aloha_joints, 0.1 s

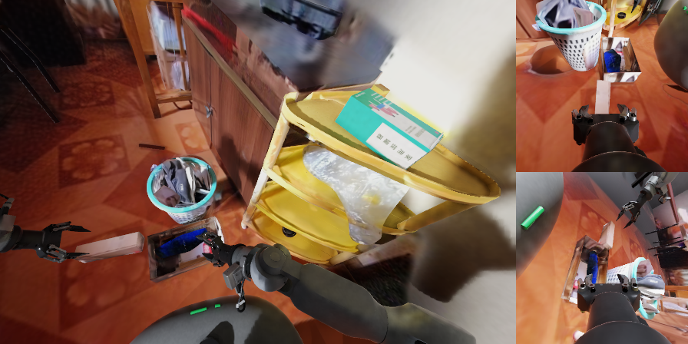R joints -51 50 -24 110 -43 -15 -32, 373 20 216, 44 58 -68, 68 27 68, 69. L joints -15 -37 111 -51 -60 -29 45, 453 396 153, 11 -54 -84, -98 -20 0, 78. Camera 181 -17 909, 56 -25 -79, -18 -97 18
[-0.264, -0.643, 1.930, -0.890, -1.052, -0.503, 0.778, 0.81, -0.892, 0.871, -0.413, 1.916, -0.757, -0.256, -0.558, 0.72]

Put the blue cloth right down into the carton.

done
